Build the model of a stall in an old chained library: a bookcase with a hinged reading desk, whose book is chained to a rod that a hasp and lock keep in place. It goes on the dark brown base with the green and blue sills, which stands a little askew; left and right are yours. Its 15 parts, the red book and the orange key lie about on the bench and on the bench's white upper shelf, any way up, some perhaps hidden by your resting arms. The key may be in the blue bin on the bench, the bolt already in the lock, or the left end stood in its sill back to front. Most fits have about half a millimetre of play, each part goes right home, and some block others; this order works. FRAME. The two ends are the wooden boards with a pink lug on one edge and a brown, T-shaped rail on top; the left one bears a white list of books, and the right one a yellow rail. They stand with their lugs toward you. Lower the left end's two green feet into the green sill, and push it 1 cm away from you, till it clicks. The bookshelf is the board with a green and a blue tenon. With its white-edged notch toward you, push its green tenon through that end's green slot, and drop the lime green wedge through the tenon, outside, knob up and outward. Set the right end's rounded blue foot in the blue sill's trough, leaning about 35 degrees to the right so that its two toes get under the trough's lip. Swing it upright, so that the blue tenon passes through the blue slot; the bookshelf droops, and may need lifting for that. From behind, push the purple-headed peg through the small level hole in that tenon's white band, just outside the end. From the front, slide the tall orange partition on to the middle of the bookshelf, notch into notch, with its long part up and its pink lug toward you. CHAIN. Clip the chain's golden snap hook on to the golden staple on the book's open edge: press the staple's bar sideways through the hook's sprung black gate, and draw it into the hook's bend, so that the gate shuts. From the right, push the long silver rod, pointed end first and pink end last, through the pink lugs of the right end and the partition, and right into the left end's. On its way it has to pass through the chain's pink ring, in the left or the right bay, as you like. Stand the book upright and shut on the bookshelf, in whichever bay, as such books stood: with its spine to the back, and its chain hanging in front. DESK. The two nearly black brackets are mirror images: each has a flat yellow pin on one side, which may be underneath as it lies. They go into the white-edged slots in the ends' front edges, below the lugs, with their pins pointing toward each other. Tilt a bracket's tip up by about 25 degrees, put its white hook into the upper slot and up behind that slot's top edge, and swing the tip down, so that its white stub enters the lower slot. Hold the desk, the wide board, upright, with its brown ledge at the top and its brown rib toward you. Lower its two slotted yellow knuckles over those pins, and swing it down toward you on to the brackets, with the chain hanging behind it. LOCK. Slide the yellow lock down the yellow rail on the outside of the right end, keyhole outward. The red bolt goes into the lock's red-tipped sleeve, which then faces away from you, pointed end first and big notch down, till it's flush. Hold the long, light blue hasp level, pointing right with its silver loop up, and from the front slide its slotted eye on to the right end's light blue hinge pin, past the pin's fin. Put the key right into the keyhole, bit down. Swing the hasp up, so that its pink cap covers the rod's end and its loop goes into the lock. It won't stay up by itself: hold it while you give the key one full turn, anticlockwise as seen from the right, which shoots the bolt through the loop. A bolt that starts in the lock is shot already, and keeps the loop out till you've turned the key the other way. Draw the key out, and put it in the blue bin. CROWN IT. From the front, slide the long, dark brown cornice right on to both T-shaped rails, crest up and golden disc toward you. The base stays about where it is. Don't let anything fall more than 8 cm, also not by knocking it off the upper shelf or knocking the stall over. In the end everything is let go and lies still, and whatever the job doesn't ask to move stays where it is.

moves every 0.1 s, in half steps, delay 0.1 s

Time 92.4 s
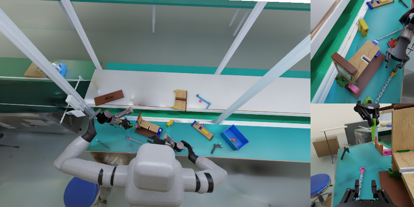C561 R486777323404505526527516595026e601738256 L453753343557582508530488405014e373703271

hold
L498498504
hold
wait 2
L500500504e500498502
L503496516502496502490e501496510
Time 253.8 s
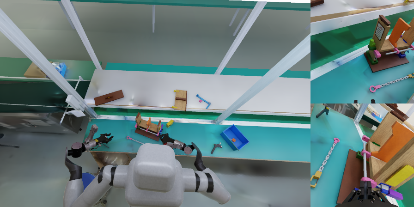C561 R508775330416525548531451581008e599738230 L412761325558562552575482437028e392720213

R500500500500500500515
hold
hold
hold
R511496493e507492493
R530490481e523474482
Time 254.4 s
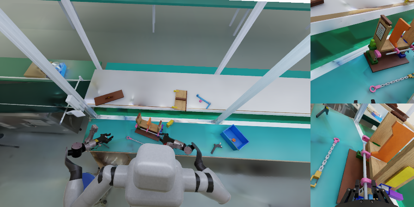C561 R509775330416525548531451581025e599738230 L412761325558562552575482437028e392720213

R536490477e527468482
R521498486e515482489
R506500495
hold
hold
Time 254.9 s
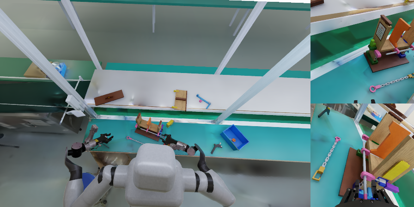C561 R514774327416525548532451581025e602734227 L412761325558562552575482437028e392719213

hold
L500502500500500500505
L500502500500502500505
L500500500
L500500500e496490498
Le496490496
hold
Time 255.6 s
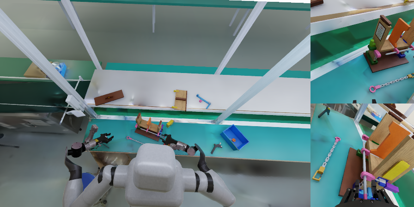C561 R514774327416525548531451581025e602734227 L413761325559562552575482436032e391719214

hold
hold
L506502501e498500502
L525510506498506498500e491504515
L549522510492516497500e481510536
L565532512490524497500e473514555
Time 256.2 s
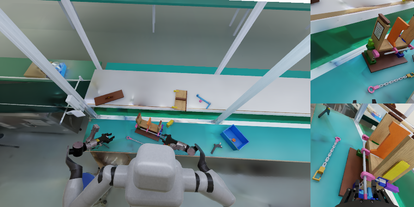C561 R514774327416525548531451581025e602734227 L416763326561562549573480434032e390719216

L577538511488530497500e468514567
L579544505482532500500e465508577
L570546498480534506500e463500584
L553550489481534512500e463490584
L533552483479532518500e467480581
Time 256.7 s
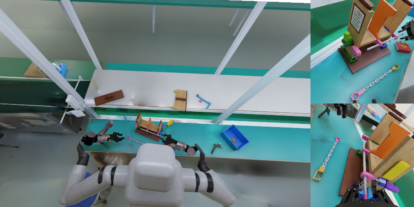C561 R514774327416525548531451581025e602734227 L435776326569570518551470420032e381720235

L510552477478528522500e468474575
L490546477480524524500e474468567
L474540476482518526500e479466554
L466532481486514523500e484468542
L469522485489510517500e489474531
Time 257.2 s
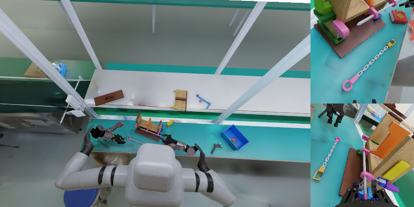C561 R514774327416525548531451581025e602734227 L433787320556583493542465416032e375714250

L477512492493504511500e493482517
L490504497e497492506
hold
hold
hold
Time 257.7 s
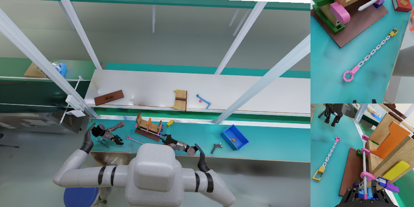C561 R514774327416525548531451581025e602734227 L429789318550586488542464417032e373711254

hold
L502502500e500500502
L508502501502504500500e501502506
L516504503502508500500e503504510
L526504504504512502500e504508518
L537504505506514501500e504510522
L543504506508518501500e504510528
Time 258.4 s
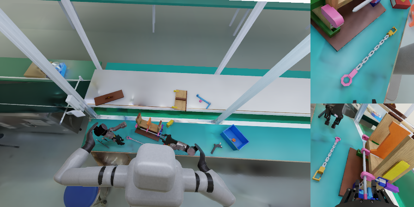C561 R514774327416525548531451581025e602734227 L432790319548587487537466414032e374712256

L547504508508522501500e507508534
L549502510510524501500e507508540
L549500510510526503500e508504543
L547500510512528505500e508502547
L545500512515530507500e508498549
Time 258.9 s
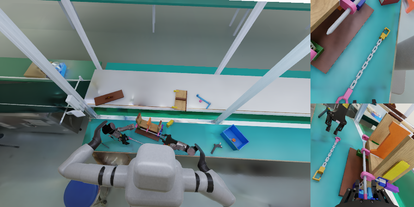C561 R514774327416525548531451581025e602734227 L443791320542589484520474405032e375713265

L541498510515532509500e509492553
L535498511515532511500e509486553
L527496512515532513500e508482551
L519496512515532513500e508478549
L511496513515530513500e508472545
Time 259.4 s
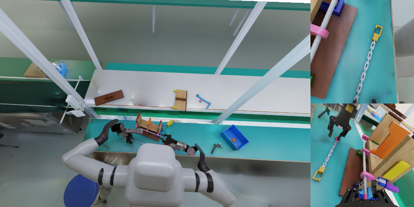C561 R514774327416525548531451581025e602734227 L450792323528595486495487401032e377709278

L501496514515528515500e508468541
L495494514513526515500e507466538
L491494515513524515500e507466534
L487494515513522515500e506466528
L485492513511520513500e504468524
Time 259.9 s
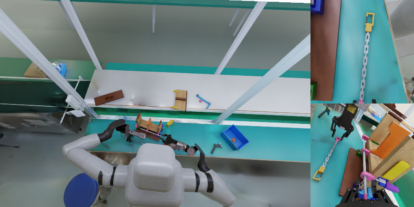C561 R514774327416525548531451581025e602734227 L448792326512599493473496404032e379702287

L485492513509516511500e504472518
L487494511507512509500e503478514
L491496507505508506500e503482510
L496498502502506504500e501488506
Le500496504
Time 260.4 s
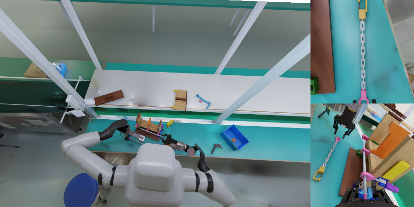C561 R514774327416525548531451581025e602734227 L444790328502600499464500407032e379696291

hold
hold
hold
hold
hold
hold
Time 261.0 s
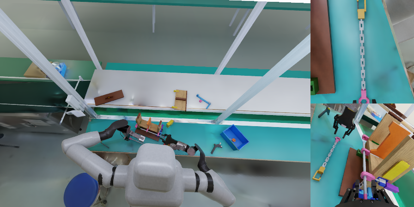C561 R514774327416525548531451581025e602734227 L444790328502600499463500407032e380696291

hold
L500518502e502508502
L502556502e511522509
L502566496e511526511
L499538490e506514503
L498512496
hold
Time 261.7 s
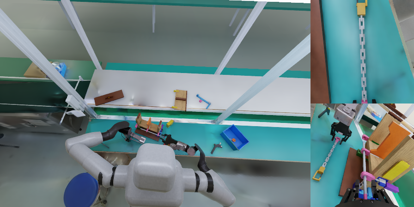C561 R514774327416525548531451581025e602734227 L445799328502600499462500407032e382699293

hold
hold
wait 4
L500502500500500498467
L500506500500500498467
L498504498500498500480
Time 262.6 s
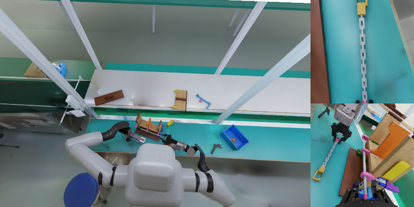C561 R514774327416525548531451581025e602734227 L445800328503600499462500407016e382699293

L498502498500500500490
L498502498500500500490
L498502498500500500490
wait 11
L498490498
L498478498
L500470502
L500468504
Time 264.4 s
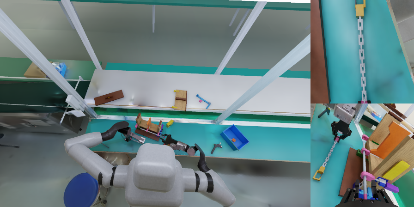C561 R514774327416525548531451581025e602734227 L445798328502600498462499407011e381699292

L500468502
L500480502
L502490504
L500496502
hold
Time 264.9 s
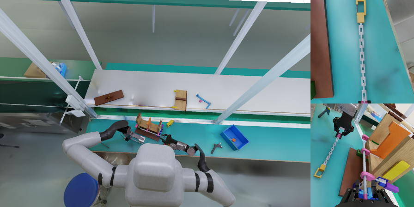C561 R514774327416525548531451581025e602734227 L445793328502600499462500407011e380697291

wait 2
L502498502e500500500
L506498503500504496490e500502498
L511500507501510492490e497504494
L513502509501512490490e497506492
L515500513503516488490e495508490
L517498515503518486490e495510486
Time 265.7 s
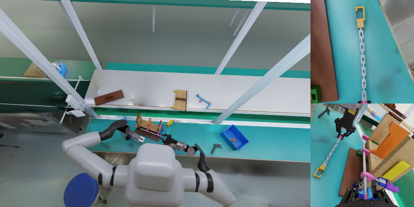C561 R514774327416525548531451581025e602734227 L448793330509600499455504411011e380698290

L517498515503520484490e495510484
L515498513504524482490e492510483
L513496511504526482490e492508481
L511492509504528482490e492510481
L509490509506528479490e492510479
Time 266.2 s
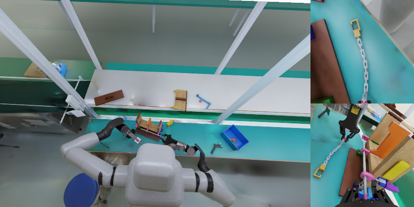C561 R514774327416525548531451581025e602734227 L453791333525597499437516424011e378700286

L502490504504528480490e492508477
L496490498504530482490e492506479
L492488497505530484490e492506479
L487488491505528486490e492504479
L485488489505528486490e492504479
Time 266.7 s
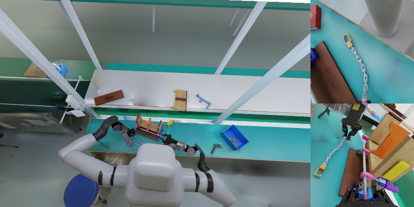C561 R514774327416525548531451581025e602734227 L454787333542591493422532446011e376702281

L481488484503526486490e492502481
L479488484503524488490e494502482
L476490482501522490490e495502484
L477492484501520492490e495500486
L477494486501518494490e497500488
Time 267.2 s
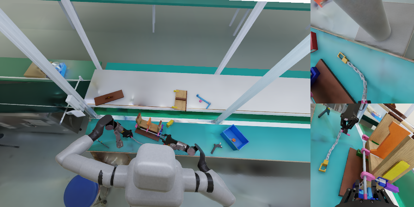C561 R514774327416525548531451581025e602734227 L449783328550585484415544469011e374702276

L481494486501514494490e497500490
L485496489500510496490e497500492
L489500493e500500496
Le500500498
hold
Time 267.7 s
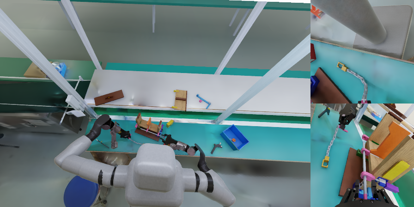C561 R514774327416525548531451581025e602734227 L446781326551584480415546476011e374702275

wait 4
L500500502e500500500
L502502504502500498490e500500500
L507504507504498496490e500500500
L507508511504496496490e500500500
L507512515505494494490e500502502
L510512519507494491490e500502502
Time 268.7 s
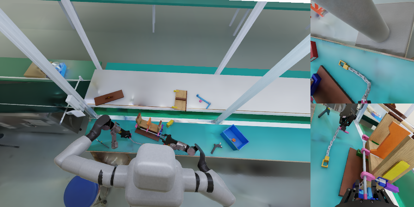C561 R514774327416525548531451581025e602734227 L447783328554582484417550476011e374702275

L510514519505494492490e502502504
L510514521507494489490e502502504
L514512525509494487490e502502504
L512514523509496487490e502502504
L512512521511498487490e502502504
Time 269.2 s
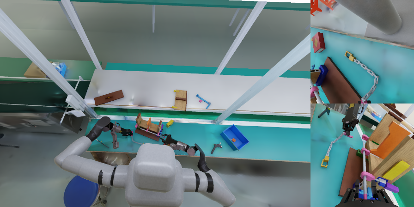C561 R514774327416525548531451581025e602734227 L450786334563577493424560476011e374702275

L512510519513498485490e502502502
L511508515513498483490e502502502
L509508509511500483490e502502504
L508506505509502485490e503504506
L508504501509504483490e503504506
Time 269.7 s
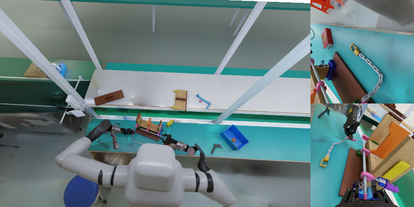C561 R514774327416525548531451581025e602734227 L452787338574567501434573483011e374703276

L508500497511506483490e503504506
L505500492509508483490e502502504
L505498486507508483490e503502506
L502498480505508484490e502502504
L502494476505510484490e502502504
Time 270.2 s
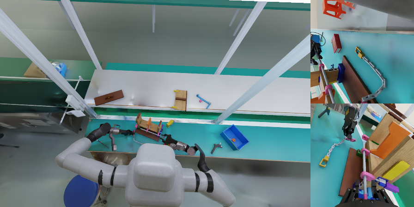C561 R514774327416525548531451581025e602734227 L454786335584554501447584493011e375703276

L502494476503512484490e502504504
L500492474503512486490e502504504
L500492472501510486490e500500502
L497494470499508488490e500500502
L496494474499508490490e500500502
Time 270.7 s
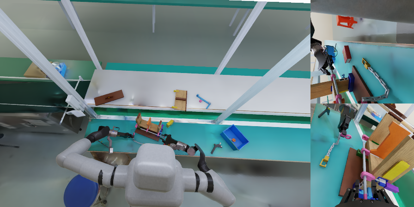C561 R514774327416525548531451581025e602734227 L454784328591541493459591499011e375704277

L496492478499508490490e502502504
L497494484499506494490e502502504
L499496488500504496490e500502502
L499496494e500502502
Le500502502
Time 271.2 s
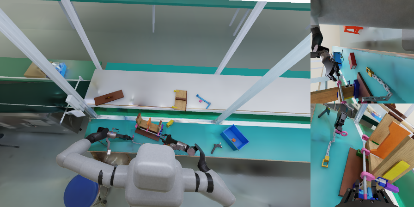C561 R514774327416525548531451581025e602734227 L453782323593535488465594501011e375704277

hold
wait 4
L506500503502502496490e504508504
L522494520503500490490e511524509
L544486540504496482490e519544512
L554478549504492474490e527562510
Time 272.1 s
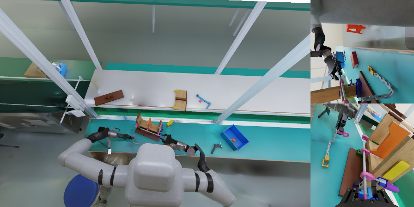C561 R514774327416525548531451581025e602734227 L455781326595530489470595502011e377707278

L557478553501488470490e534572503
L549480552499484468490e538576495
L534482545499482468490e537572487
L519488534498482474490e531556483
L508496521496486482490e519536488
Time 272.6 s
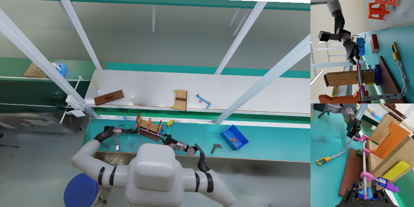C561 R514774327416525548531451581025e602734227 L466776338600505501495600502011e384723278

L503498510497494492490e510516495
L502500504
hold
hold
hold
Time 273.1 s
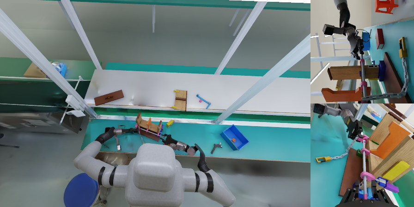C561 R514774327416525548531451581025e602734227 L467775340600499505501600500011e386727276

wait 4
L498502498500496500490
L498506496500492500490
L497504494
L498500496
L504496498
L512498497
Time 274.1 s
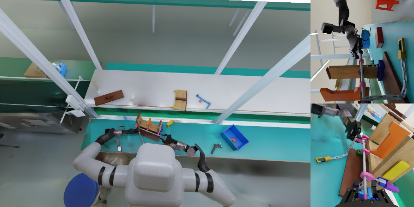C561 R514774327416525548531451581025e602734227 L467776339600499509501600500011e386727274

L516498495
L516498495
L517496492
L517496492
L510496495
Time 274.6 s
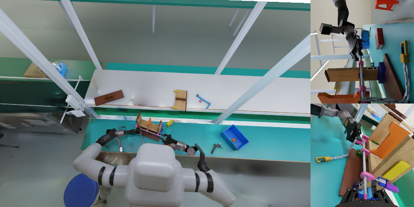C561 R514774327416525548531451581025e602734227 L471776338600500509500600500011e386728273

L510498497
L512498497
L514496495
L512496495
L510498497
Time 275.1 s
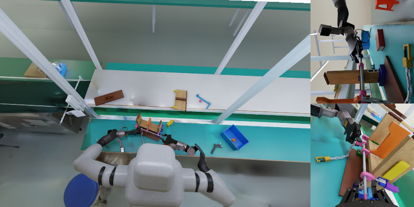C561 R514774327416525548531451581025e602734227 L473776337600500509500600500011e386728273

L510498497
L508496497
L508496497
L508498497
L510498497
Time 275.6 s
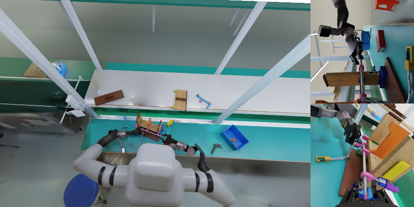C561 R514774327416525548531451581025e602734227 L475776336600500509500600500011e386728272

L510498497
L510496497
L510496497
L510496497
L510498497
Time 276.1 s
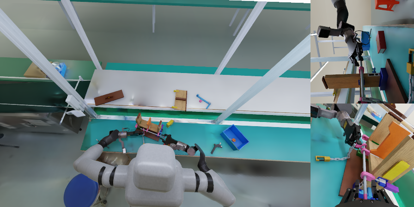C561 R514774327416525548531451581025e602734227 L477776335600500509500600500011e386729272

L506498497
hold
hold
hold
hold
hold
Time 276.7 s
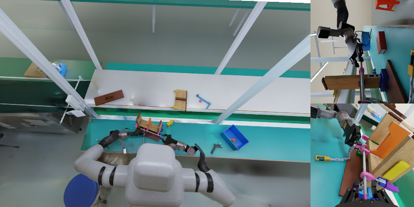C561 R514774327416525548531451581025e602734227 L478776335600499509501600500011e386729272

hold
hold
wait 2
R509498493
R519494488
R523494488
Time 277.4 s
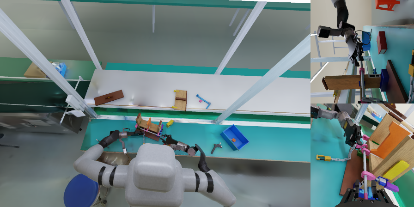C561 R515773326416525548531451581025e603733226 L478776335600499509501600500011e386729272

R521494490
R519494490
R517494490
R511496493
R512498495
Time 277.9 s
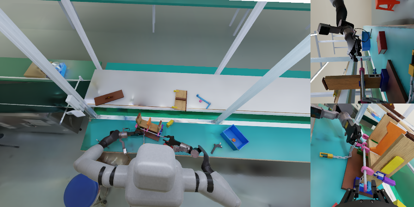C561 R519772323416525548531451581025e606728224 L478776335600499509501600500011e386729272

R512496495
R512496495
R510496495
R510496495
R510496495
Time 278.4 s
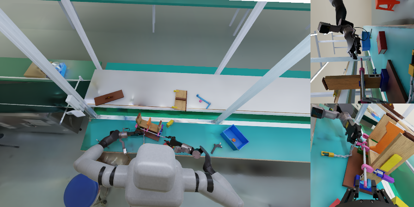C561 R522771322416525548531451581025e608726223 L478776335600499509501600500011e386729272

R508498497
R508498497
R508498497
R506498497
R506496497
